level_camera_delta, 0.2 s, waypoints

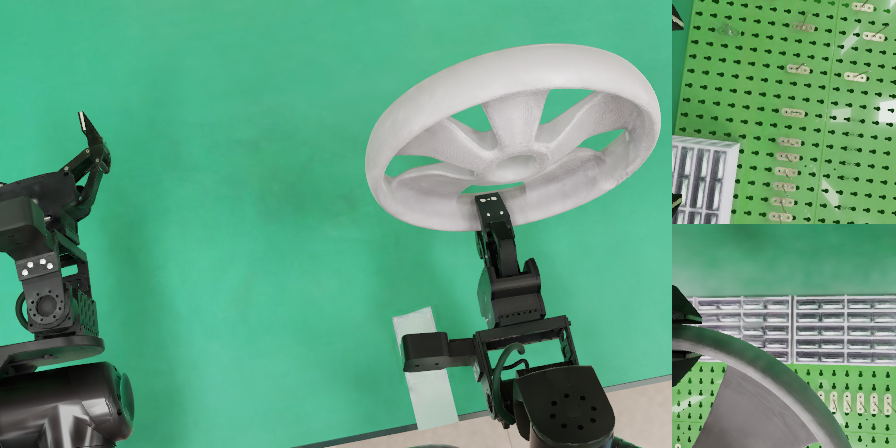R 169 1098 528, -17 0 98, 0 -100 0, 19. L -315 972 572, -23 -13 96, 97 -11 22, 107. Camera 1233, 0 91 42, 100 0 0

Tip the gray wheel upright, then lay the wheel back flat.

R516509479483503497481
